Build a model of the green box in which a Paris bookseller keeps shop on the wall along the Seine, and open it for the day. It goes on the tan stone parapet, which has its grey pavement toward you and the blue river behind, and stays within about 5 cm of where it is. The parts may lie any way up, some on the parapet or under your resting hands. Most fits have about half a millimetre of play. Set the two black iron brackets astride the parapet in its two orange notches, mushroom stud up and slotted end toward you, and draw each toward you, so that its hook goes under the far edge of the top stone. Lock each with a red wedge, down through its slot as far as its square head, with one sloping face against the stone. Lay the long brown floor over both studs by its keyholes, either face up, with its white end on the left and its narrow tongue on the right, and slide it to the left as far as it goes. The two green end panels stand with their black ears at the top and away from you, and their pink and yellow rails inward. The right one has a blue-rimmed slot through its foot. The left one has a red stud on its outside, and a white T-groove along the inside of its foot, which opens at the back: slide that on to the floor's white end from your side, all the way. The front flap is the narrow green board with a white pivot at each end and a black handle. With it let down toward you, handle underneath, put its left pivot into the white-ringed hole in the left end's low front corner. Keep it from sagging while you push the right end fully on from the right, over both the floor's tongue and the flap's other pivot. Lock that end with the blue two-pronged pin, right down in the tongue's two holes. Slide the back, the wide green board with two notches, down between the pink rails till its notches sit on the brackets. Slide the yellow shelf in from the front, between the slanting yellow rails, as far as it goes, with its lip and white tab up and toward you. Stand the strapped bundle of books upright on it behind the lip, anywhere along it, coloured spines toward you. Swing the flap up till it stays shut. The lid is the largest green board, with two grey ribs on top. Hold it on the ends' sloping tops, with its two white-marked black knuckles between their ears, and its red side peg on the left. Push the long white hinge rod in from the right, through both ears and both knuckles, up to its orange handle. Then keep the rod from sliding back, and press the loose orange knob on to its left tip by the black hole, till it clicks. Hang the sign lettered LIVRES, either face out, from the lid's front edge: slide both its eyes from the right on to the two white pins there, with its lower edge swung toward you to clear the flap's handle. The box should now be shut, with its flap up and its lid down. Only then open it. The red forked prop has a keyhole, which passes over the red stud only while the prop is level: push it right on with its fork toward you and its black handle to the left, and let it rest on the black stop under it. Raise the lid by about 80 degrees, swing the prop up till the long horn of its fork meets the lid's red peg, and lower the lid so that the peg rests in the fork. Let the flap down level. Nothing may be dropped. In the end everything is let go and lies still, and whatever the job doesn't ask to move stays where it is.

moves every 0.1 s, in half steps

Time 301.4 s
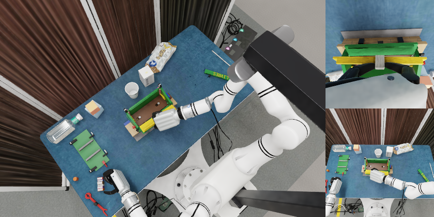C570 R499761326475590537419501442017e581671349 L434777254414550488486500599072e497711170

R491500509
R492502507
R491502505
R491500500
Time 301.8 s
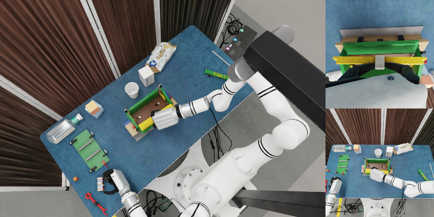C570 R497761328475590537418501442017e581672349 L434777254414550488486500599072e497711170

R491500500
R491500500500498500490
R493500505500494500490
R494500508501490503490
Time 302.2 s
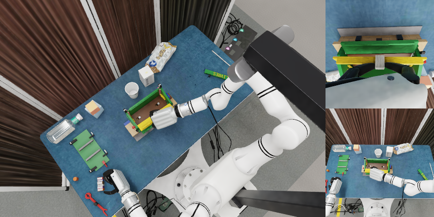C570 R496761328475590535419501441017e580672348 L434777254414550488486500599072e497711170

R495502511501492503490
R495502511
R494500508
R494500508
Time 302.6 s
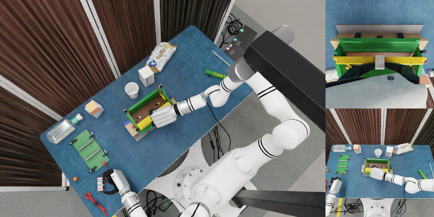C570 R495762330473590535421500438017e581673349 L434777254414550488486500599072e497711170

R494502508
R494502508
R492502507
R492502507
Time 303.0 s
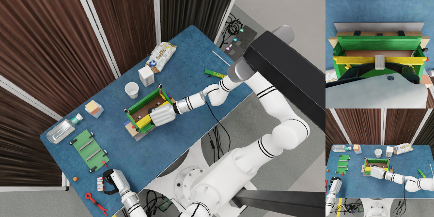C570 R494762332473590535421500439017e580673349 L434777254414550488486500599073e497711170

R492502507
R494502508
R494502508
R494502508
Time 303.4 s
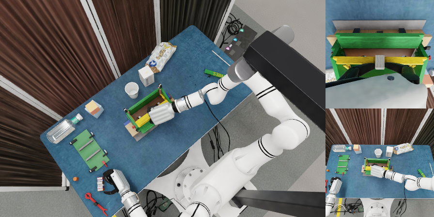C570 R493763334473590535421500439017e580674348 L434777254414550488486500599073e497711170

R493502505
R496500505
hold
hold
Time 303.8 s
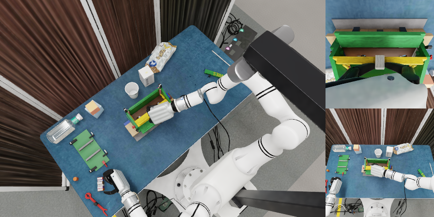C570 R492763334473590535421500438017e579674348 L434777254414550488486500599073e497711170

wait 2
R497500501
R496502500
R494502504
R493504505
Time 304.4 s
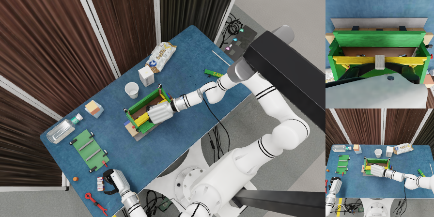C570 R491763335473590535421500438017e579675348 L434777254414550488486500599073e497711170

R494504504
R496504503
R498504499
R499504497
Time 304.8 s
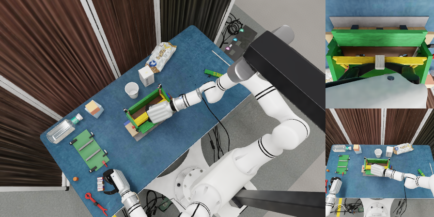C570 R491764336473590535421500438017e578675348 L434777254414550488486500599073e497711170

R499504497
R501506498
R502506496
R502506496
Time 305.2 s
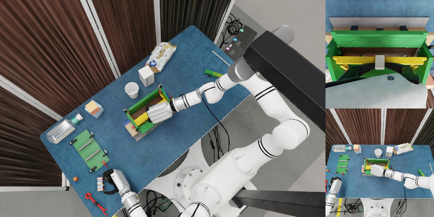C570 R491765336473589535421500438017e578676348 L434777254414550488486500599073e497711170

R501506498
R500500500
hold
hold
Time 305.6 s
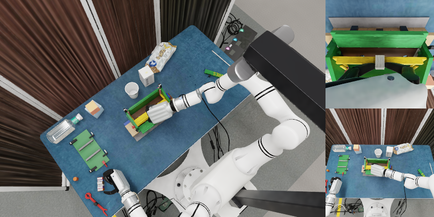C570 R491765336473590535421500438017e578676348 L434777254414550488486500599073e497711170

hold
hold
R499500502
R499500502
R496502505
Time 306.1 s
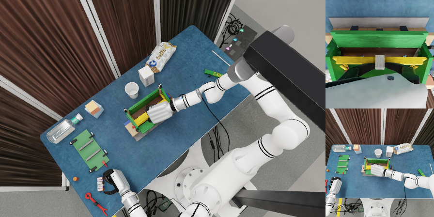C570 R491765336473590535421500438017e578676348 L434777254414550488486500599073e497711170

R494502508
R493502510
R500500500
R500500500
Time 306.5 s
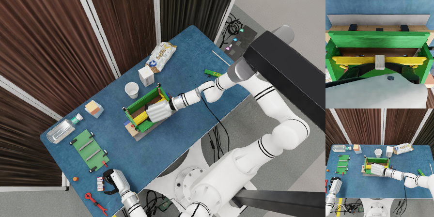C570 R490765337472590535421500438017e578676348 L434777254414550488486500599073e497711170

hold
hold
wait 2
R502500501
R503500499
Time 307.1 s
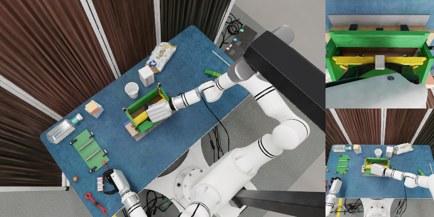C570 R490765337473590535421500438017e578676347 L434777254414550488486500599073e497711170

R504502497
R506502496
R507502495
R507502495499500497490
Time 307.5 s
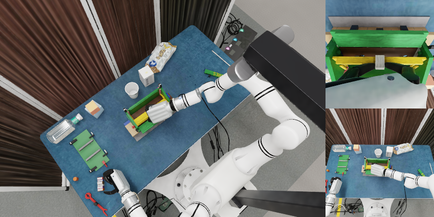C570 R491765336473590535421500438017e578676348 L434777254414550488486500599073e497711170

R506502496
R505504498
R503504499501500498490
R503504499
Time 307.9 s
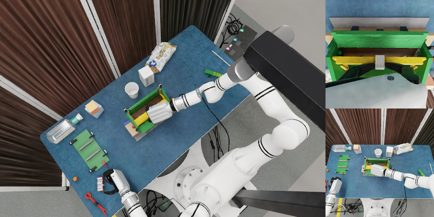C570 R491765336473590535421501438017e578676348 L434777254414550488486500599073e497711170

R503504499
R504504500
R504504500
R503504499
R503504499
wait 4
R502502501499500502490
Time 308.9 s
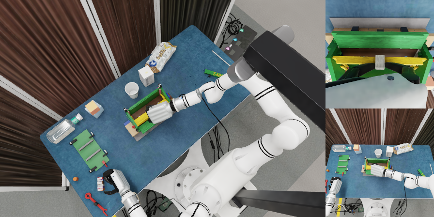C570 R491765336473590535422501438017e578676348 L434777254414550488486500599073e497711170

R502502501496500503490
R501502503496502505490
hold
hold
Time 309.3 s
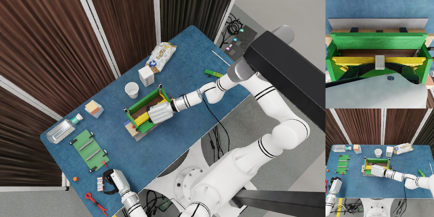C570 R491766335471590534422498438017e579678348 L434777254414550488486500599073e497711170

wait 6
R498498504
R498498504
R497498507
R494498508
R493500510
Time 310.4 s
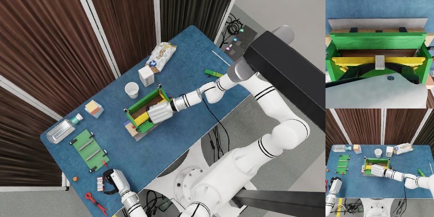C570 R491766336472590533421498438017e579678348 L434777254414550488486500599073e497711170

R500500500
R500500500
hold
hold
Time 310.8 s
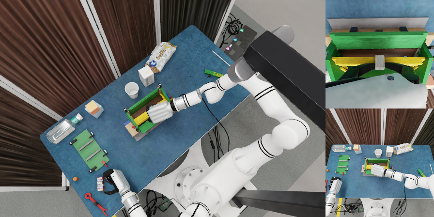C570 R491766336472590534421498439017e578678348 L434777254414550488486500599073e497711170

hold
R497496501
R497496501
R496496503498500499490
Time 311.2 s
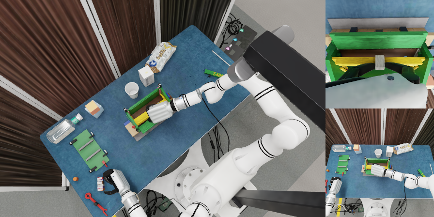C570 R491766336472590533421498439017e578678348 L434777254414550488486500599073e497711170

R496494503
R495496506
R494496508
R492498507
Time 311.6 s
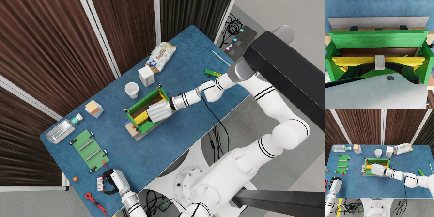C570 R490766337473591533421498439017e578677348 L434777254414550488486500599073e497711170

R492498507
R491498509
R490500511
R500500500
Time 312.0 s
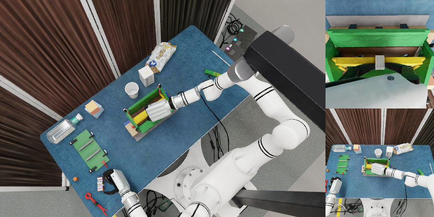C570 R489766338472590532421498438017e577678347 L434777254414550488486500599073e497711170

R500500500
R502498501
hold
hold
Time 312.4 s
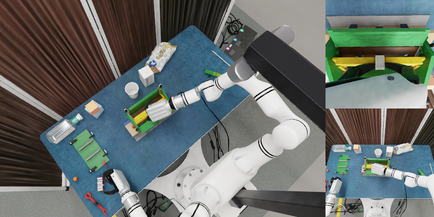C570 R490766338473590533421498439017e577678347 L434777254414550488486500599073e497711170

hold
hold
R500496500498500499514
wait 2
R498498499500498500494
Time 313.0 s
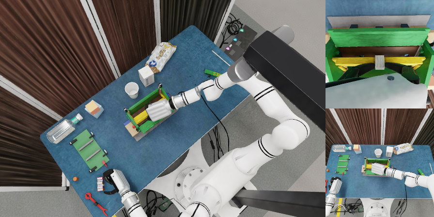C570 R490766338473591532421498439018e578678348 L434777254414550488486500599073e497711170

R498498499500498500494
hold
hold
hold
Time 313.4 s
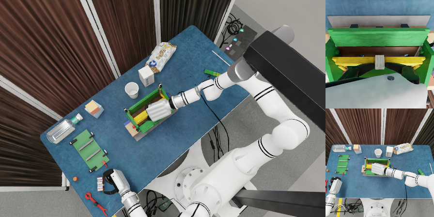C570 R490766338473591532421498438018e577677347 L434777254414550488486500599073e497711170

hold
hold
R499500502
R496500503
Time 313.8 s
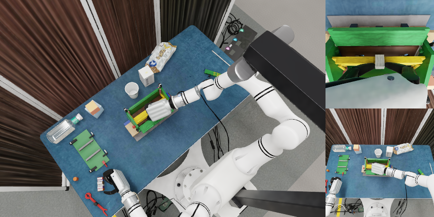C570 R490765338473591532421498438018e577678347 L434777254414550488486500599073e497711170

R496502505
R495504506
R494504508
R493504510
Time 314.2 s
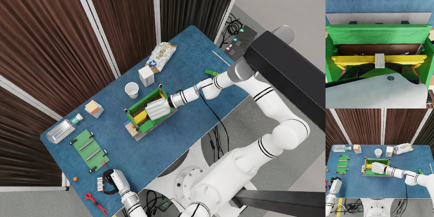C570 R489766339473591532421498438018e577678347 L434777254414550488486500599073e497711170

R494504508
R494504508
R494504508
R494504508
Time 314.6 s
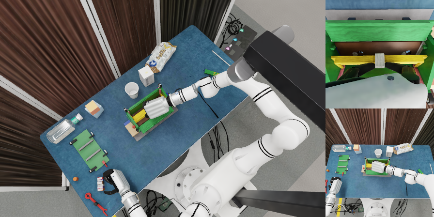C570 R487766341473591532421498438018e576679346 L434777254414550488486500599073e497711170

R495504506
R496504505
R497504505
R497504505
